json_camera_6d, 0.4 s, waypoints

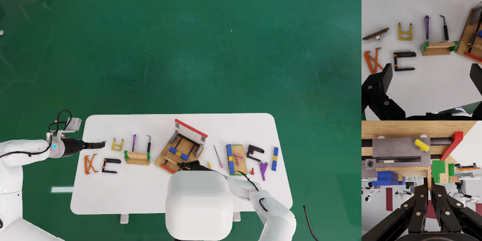R -8 242 1355, -77 -17 62, -51 76 -41, 4. L -382 102 1102, 23 2 97, 97 3 -23, 103. Camera 1393, 1 -47 -88
{"right": {"position": [-0.008, 0.242, 1.355], "rotation": [0.397, 0.628, 0.669, -0.506, 0.758, -0.412], "gripper": 0.004}, "left": {"position": [-0.382, 0.102, 1.102], "rotation": [0.035, -0.999, 0.014, 0.972, 0.031, -0.234], "gripper": 0.103}}

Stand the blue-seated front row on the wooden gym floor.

{"right": {"position": [-0.007, 0.226, 1.326], "rotation": [0.397, 0.630, 0.668, -0.505, 0.757, -0.414], "gripper": 0.000}, "left": {"position": [-0.382, 0.102, 1.102], "rotation": [0.035, -0.999, 0.015, 0.972, 0.031, -0.235], "gripper": 0.103}}
